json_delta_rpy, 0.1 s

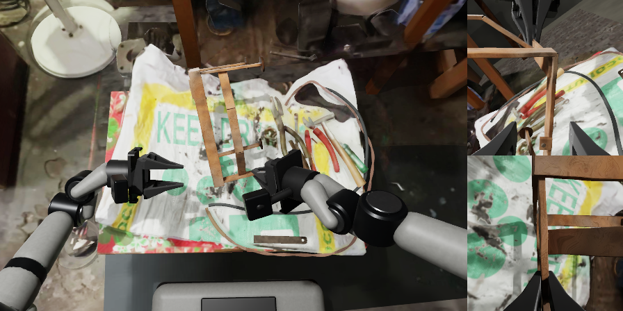R 390 -38 211, 43 62 -66, 73 19 66, 4. L 392 122 194, -3 -100 -5, -82 5 -57, 34. Camera 183 13 833, 37 -1 -93, -2 -100 0

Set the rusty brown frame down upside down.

{"right": {"position": {"x": 4.3, "y": -2.0, "z": -0.7}, "rotation": {"roll": -3.0, "pitch": -2.2, "yaw": 1.3}, "grip": 0.00}, "left": {"position": {"x": -2.3, "y": 2.2, "z": -0.7}, "rotation": {"roll": 2.7, "pitch": 1.5, "yaw": 1.5}, "grip": 0.39}}
